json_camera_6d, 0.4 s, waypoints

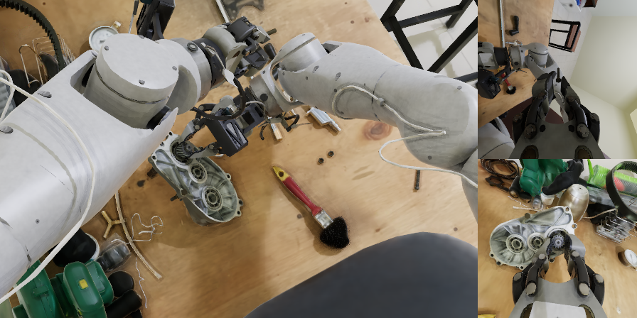R -87 -19 963, -83 53 18, -55 -83 -5, 24. L 25 -156 732, 55 -38 74, 43 -63 -64, 8. Camera 1017, 0 -26 -97
{"right": {"position": [-0.087, -0.019, 0.963], "rotation": [-0.125, 0.146, -0.981, -0.550, -0.833, -0.054], "gripper": 0.024}, "left": {"position": [0.025, -0.156, 0.732], "rotation": [-0.718, -0.671, 0.183, 0.429, -0.634, -0.643], "gripper": 0.008}}

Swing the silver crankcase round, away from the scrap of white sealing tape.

{"right": {"position": [-0.070, -0.008, 0.949], "rotation": [-0.276, 0.222, -0.935, -0.437, -0.896, -0.084], "gripper": 0.000}, "left": {"position": [0.025, -0.156, 0.732], "rotation": [-0.718, -0.671, 0.183, 0.429, -0.635, -0.643], "gripper": 0.000}}
